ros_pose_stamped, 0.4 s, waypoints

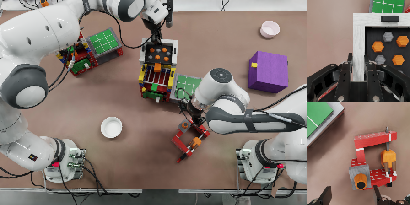R 149 -129 189, -18 16 -97, -76 -65 4, 74. L 493 7 332, -5 -26 -96, -100 8 4, 23. Camera -68 31 1063, 32 0 -95, 1 -100 0
right_pose: {position: {x: 0.1494, y: -0.1289, z: 0.1887}, orientation: {x: -0.901, y: 0.417, z: 0.115, w: 0.033}}
right_gripper: {position: 0.0739}
left_pose: {position: {x: 0.4932, y: 0.0071, z: 0.3324}, orientation: {x: 0.674, y: -0.726, z: 0.078, w: 0.110}}
left_gripper: {position: 0.0227}

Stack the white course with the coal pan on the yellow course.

right_pose: {position: {x: 0.1313, y: -0.1305, z: 0.1762}, orientation: {x: -0.920, y: 0.371, z: 0.120, w: 0.050}}
right_gripper: {position: 0.0738}
left_pose: {position: {x: 0.4399, y: 0.0022, z: 0.3520}, orientation: {x: 0.633, y: -0.763, z: 0.082, w: 0.100}}
left_gripper: {position: 0.0000}
